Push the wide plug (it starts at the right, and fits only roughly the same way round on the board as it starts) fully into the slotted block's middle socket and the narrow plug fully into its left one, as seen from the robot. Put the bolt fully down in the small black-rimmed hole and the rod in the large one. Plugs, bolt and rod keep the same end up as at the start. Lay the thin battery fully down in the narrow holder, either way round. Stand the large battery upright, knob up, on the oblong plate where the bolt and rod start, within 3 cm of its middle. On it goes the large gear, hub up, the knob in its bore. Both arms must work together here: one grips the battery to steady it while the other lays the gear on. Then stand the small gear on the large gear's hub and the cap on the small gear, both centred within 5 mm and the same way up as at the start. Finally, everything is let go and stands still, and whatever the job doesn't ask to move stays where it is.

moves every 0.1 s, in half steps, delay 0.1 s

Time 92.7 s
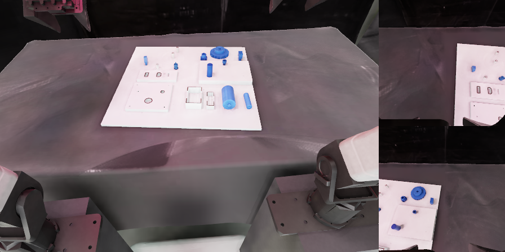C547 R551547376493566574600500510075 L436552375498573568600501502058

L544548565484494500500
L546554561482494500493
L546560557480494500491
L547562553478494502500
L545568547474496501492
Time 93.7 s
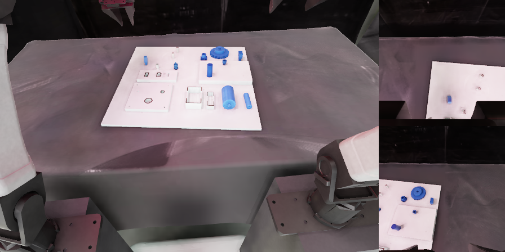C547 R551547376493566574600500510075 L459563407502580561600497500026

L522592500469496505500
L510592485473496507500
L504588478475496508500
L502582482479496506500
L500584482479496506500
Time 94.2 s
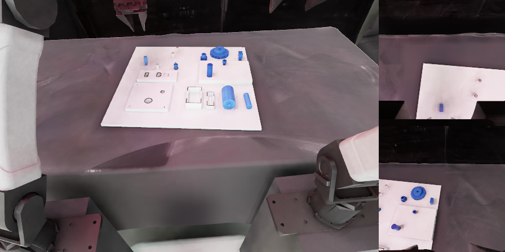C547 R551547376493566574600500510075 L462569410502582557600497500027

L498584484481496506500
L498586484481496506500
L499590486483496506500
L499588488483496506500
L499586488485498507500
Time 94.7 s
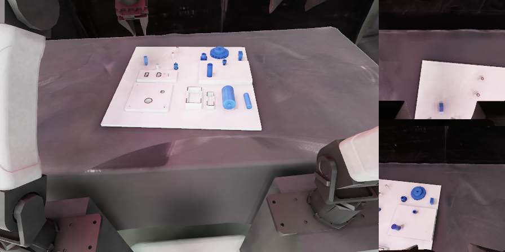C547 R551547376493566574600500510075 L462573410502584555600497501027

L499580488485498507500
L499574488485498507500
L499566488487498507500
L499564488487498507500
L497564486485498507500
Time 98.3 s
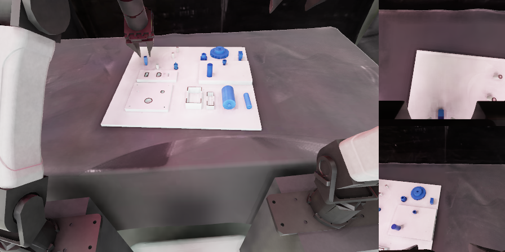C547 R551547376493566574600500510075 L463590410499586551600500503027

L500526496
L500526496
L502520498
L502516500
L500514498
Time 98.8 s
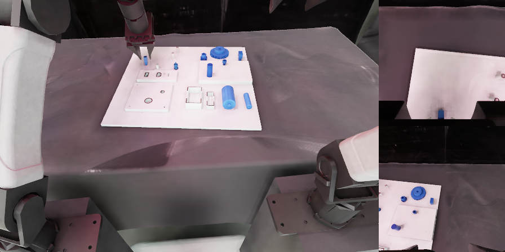C547 R551547376493566574600500510075 L463591410499586551600500503027

L500514498
L500512498
L500512498
L500512498
L500514498
L500512498
L500512498
L500512498
L500512498
L500512498
L500512498
L500508498
hold
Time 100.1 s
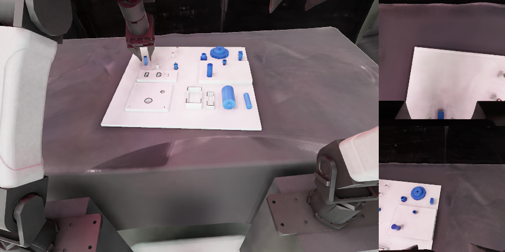C547 R551547376493566574600500510075 L463593410499587550600500503027

hold
hold
L500494498500500500474
L500490498500500500474
L500490498500500500488
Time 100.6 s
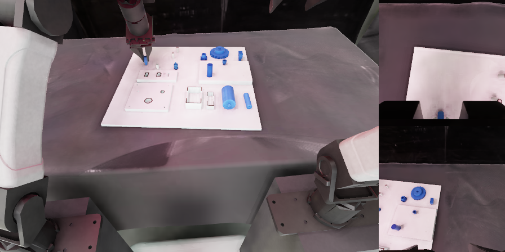C547 R551547376493566574600500510075 L463593410499587550600500503009

L500490498500500500495
L500490498500500500495
L500490498500500500495
L500490498
L500490498
L500490498
L500490498
L500490498
L498490498
L498490500
L498490500
L498490500
L498466500
L498440498502500498495
L498398500506500499495
L498366500508500499495
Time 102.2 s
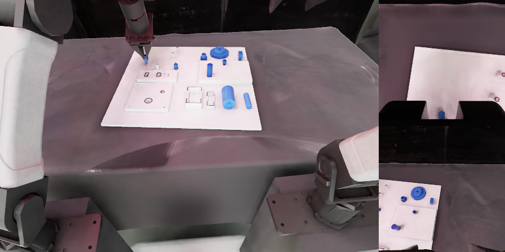C547 R551547376493566574600500510075 L463589410498587549600500503006

L497356470506504501495
L496360439504508504495
L494408403495512510495
L495442389493514511495
L492476385489516513495
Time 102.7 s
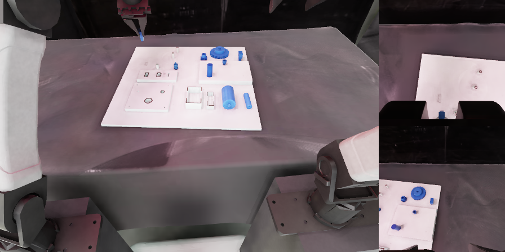C547 R551547376493566574600500510075 L464570404499585552600501501006

L493512409488516515495
L495532433491516513495
L495544469495512510495
L498538502502508504495
L501522526508506501495
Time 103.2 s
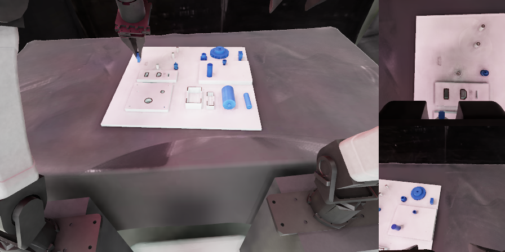C547 R551547376493566574600500510075 L464577386495592540599508493006

L505522535510506499495
L503532530506506501495
L502540524
L500540520
L499536514
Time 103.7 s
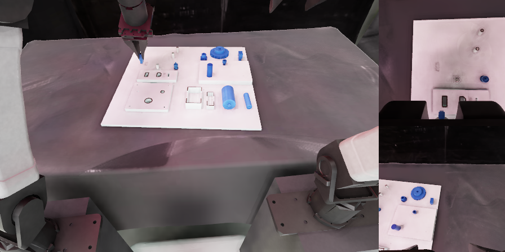C547 R551547376493566574600500510075 L465580389496590543599508493006

L497530512
L497528510
L497528510
L497528510
L497530510
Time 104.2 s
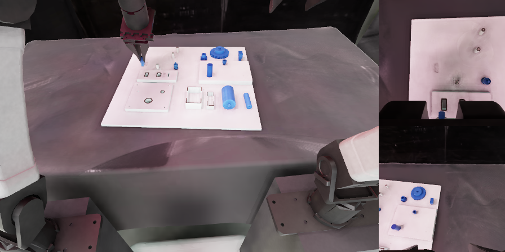C547 R551547376493566574600500510075 L465582390496590543599508493006

L497530508
L495530508
L495528506
L495524508
L495522508
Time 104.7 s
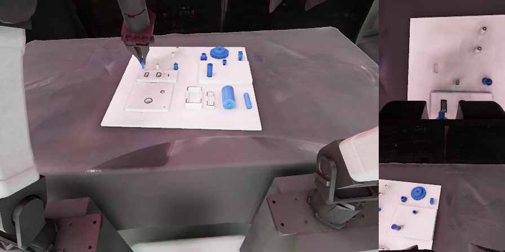C547 R551547376493566574600500510075 L465584390496590543599508493006

L497520508
L495522508
L495522508
L495520508
L495520506
L495520506
L495520506
L495522506
L495522506
L495518506
L495514506
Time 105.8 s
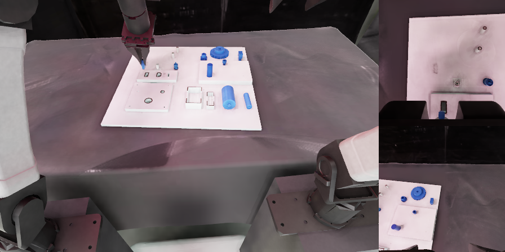C547 R551547376493566574600500510075 L465585390496590543599508492006

L497512506
L497512506
L497512506
L495512506
L497512506
L497512506
L495512506
L495512506
L495512506
L497512506
L498518504
L500522502
L498524500
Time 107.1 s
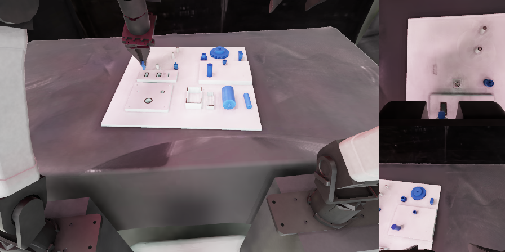C547 R551547376493566574600500510075 L465586391497590544599508491006

L500522502
L500518502
L502516504
L500516504
L502516504
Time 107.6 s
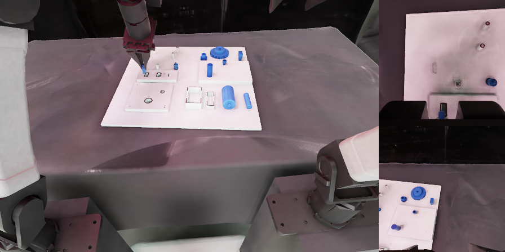C547 R551547376493566574600500510075 L465588390496590543599508491006

L502516502
L500518502
L500518500
L500518502
L502514502
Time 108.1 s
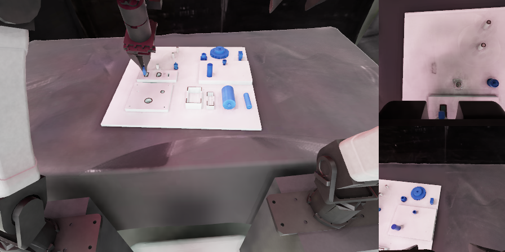C547 R551547376493566574600500510075 L465590390496590543599508491006

L502510502
L502508502
L500508502
L500508502
L500508500
L500508500
L500508500
L500508500
L500508500
L500506500
L500506500
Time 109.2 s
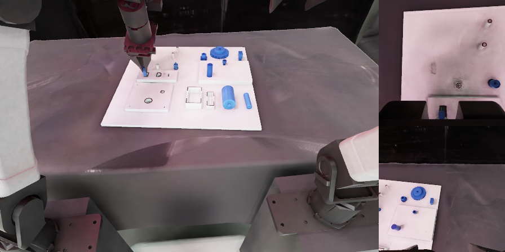C547 R551547376493566574600500510075 L465591390496590544599508491006

L500504502
L500504502
L500504500
L500504500
L500504500
L500504500
L500504500
L500504500
L502504500
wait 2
L504502500
L506502501
L508502501
L512502501500502500495
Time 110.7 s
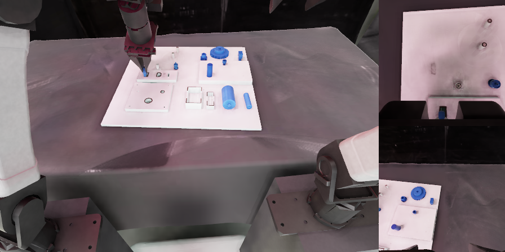C547 R551547376493566574600500510075 L465591391496590544599509491006

L512502501
L510502501
L508502501
L506502501
L506502501
L506502501
L506502501
L508502501
L506502501
L506502501
L506502501
L506502501
L506502501
L506502505502500498495
L505504509
L505504513504500498495
L504506517506500499495
L505506515
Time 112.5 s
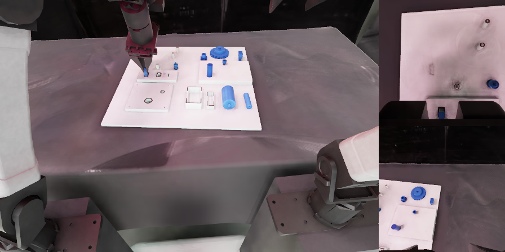C547 R551547376493566574600500510075 L466591391496589545599509490006

L505506511
L505500509
L505492509504500496495
L505492509504500496495
L505492509504500496495
L505492509504500496495
L505492509504500496495
L505492509504500496495
L505492509504500496495
L505492509
L505494509
L503492508
L502494504502500498495
L500494500500500500495
L502494500500500500521
L500494500500500500521
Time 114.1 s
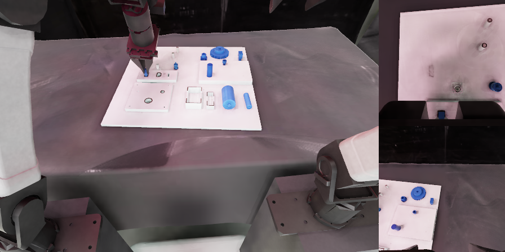C547 R551547376493566574600500510075 L466593392495589545599510490008

L500494500500500500518
L498494496
L499496494
L499496494
L497496494
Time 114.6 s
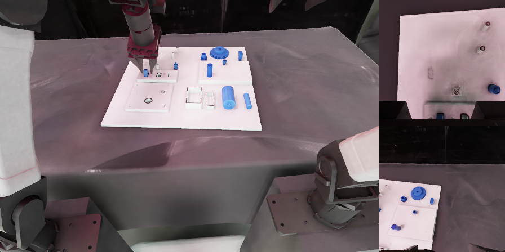C547 R551547376493566574600500510075 L466593392496589546599510490026

L497496494
R492516519498502500493 L497472494500500500500
R484530541498504500493 L497448494
R478546562496508500487 L497422494504500498500
R472556576494510499490 L497396494506500499500
R474554580498514500495 L493380485506500499500
R484530563502514500505 L490392479
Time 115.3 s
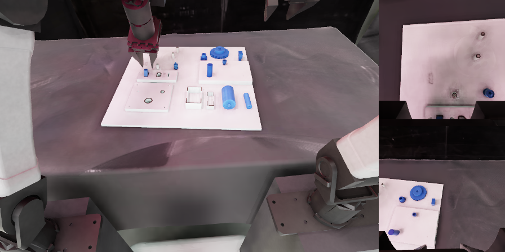C547 R547557384494572570600500508057 L467587395497587548599509490026

R483518569506514503485 L473394467508500499500
R480518576508514503489 L454402455510502497500
R473530588506514501500 L439406448512502497500
R477530566504512500505 L444426454508502499500
R480534562502512500486 L431440463512502497500
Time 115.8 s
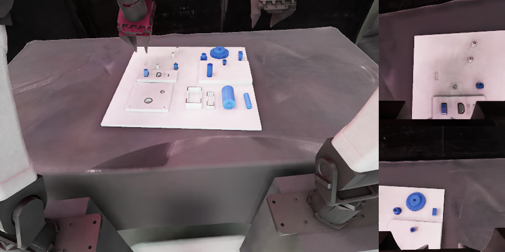C547 R543564394498572569600500503042 L464574391499584554599507490026

R481532566504512500489 L422454460515504495500
R476538578504514500500 L411460447515504495500
R477548564504512502500 L406448452521504494500
R483550547504508502500 L414436461527506495500
R488546535504508500500 L417438463529508495500
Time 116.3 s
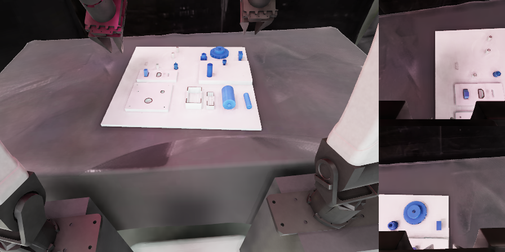C547 R539572404501573568600500499029 L449570384502580559599505490026

R493548529504506500500 L420442460527510495500
R494558519 L420450458525510494500
R497566512 L420454456523512494500
R498558502 L426458454522512496500
R498546500 L438460455521512496500
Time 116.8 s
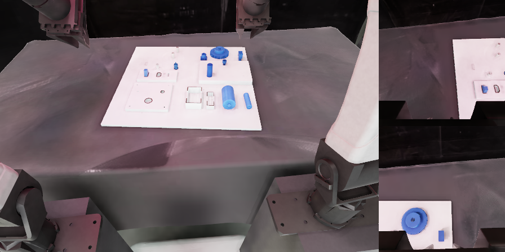C547 R539578408501571570600501497029 L432563378506571571599502490026

R498532500 L452464459518512498500
R498528500 L461468464514512497500
R500530498 L471474467512510497500
R500530496 L477480470510508499500
R498530496 L481484468508506499500
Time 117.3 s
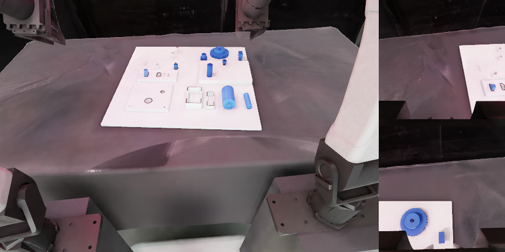C547 R538579409501571571600501497029 L422559374511563577599500486026

R500532496496504498500 L483484470506506499500
R501532494494504497500 L483482470506504501500
R499532494494504497500 L483482470506502501500
R499532494494502499500 L485482470506502501500
R499532494494502499500 L485484470
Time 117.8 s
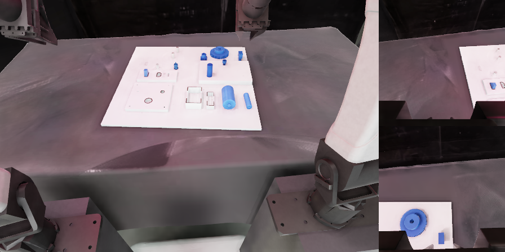C547 R539579409502570571600501497029 L419558372513560578599499484026

R499532494494502499500 L489488473
R499532494494502499500 L494490475
R499532494494502499500 L498490476
R499532494494502499500 L498490476
R499532494494502499500 L496490476
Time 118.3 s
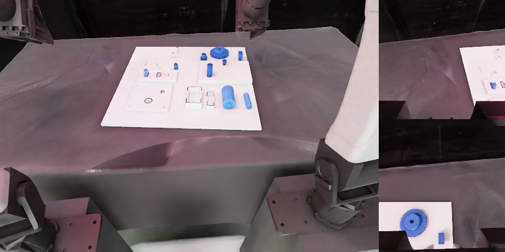C547 R538579409502571571600501497029 L418557371514559579599499483026

R499524494 L496490476
R498510496 L496490476
L496490476
L496490476
L496492479
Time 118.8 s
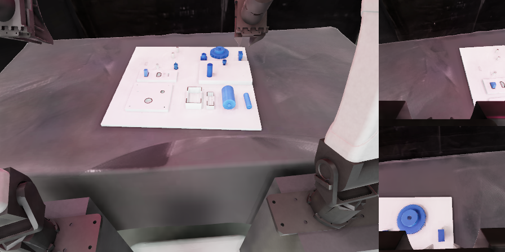C547 R538583408502573569600501496029 L418556370514558580599500483026

L498500484
L501512488
L503516488494500497500
L503516490494500497500
L503512490494500497500
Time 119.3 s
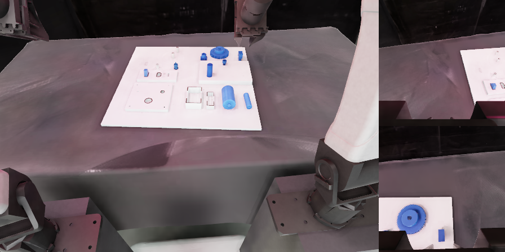C547 R538583408502572569600500496029 L417555370513557581599501483026

L501506492
L501506494
L501506494
L501506494
L501506494
L501506494
L501506494
L501506494
L501506494
L501504494
L500504496
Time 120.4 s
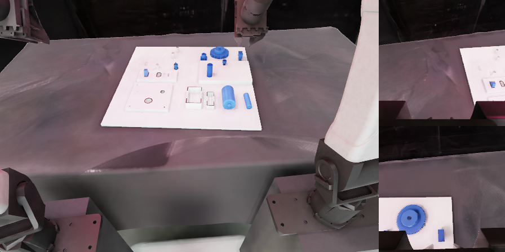C547 R538583408503572569600500496029 L417556369514558580599500483026

hold
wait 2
R499510506
R499522512500498500500
R498534516
R498544518498496498500
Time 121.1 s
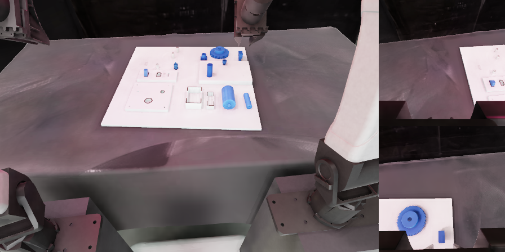C547 R538583409502571570600501496029 L417556368514559580599499484026

R499546512
R501542508496496498500
R501534508
R501530508
R501532508
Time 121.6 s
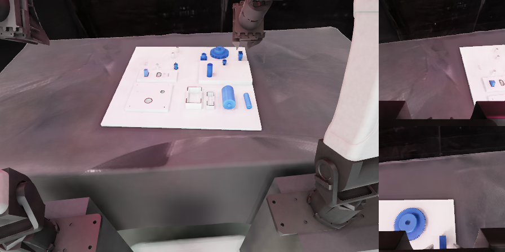C547 R538587411502571571600501496029 L417556368514559580599499483026

R504532504496496498500
R504534502494496497500
R504534502494496497500
R504534502494496497500
R504534502494496497500
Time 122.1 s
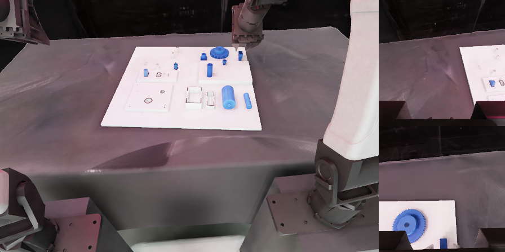C547 R537589412502570571600501496029 L417556368514559580599499483026

R506534503494496497500
R506530501494496497500
R504528500494496497500
R504526498494496497500
R504524498494496497500
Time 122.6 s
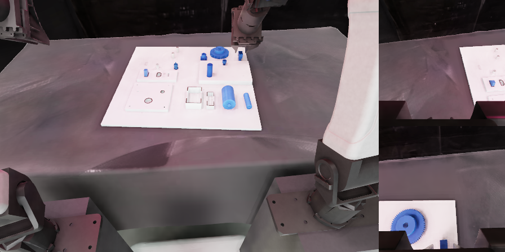C547 R537590412502571571600501496029 L417556368514559580599499483026

R504524498494496497500
R504524498494496497500
R506524499494496497500
R506524499494496497500
R502522498494496499500
R500518498
R500516498
R502516498
R502516498
R502516498
R502516498
R502516498
R502514500
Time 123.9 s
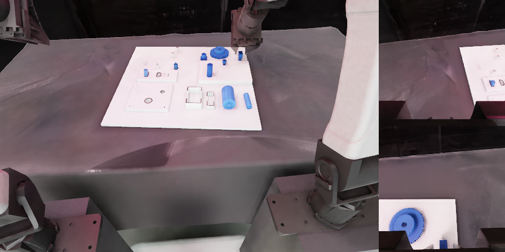C547 R538592412502572570600500497029 L417556368514559580599499483026

R502508500
hold
hold
hold
R502498500502500500472
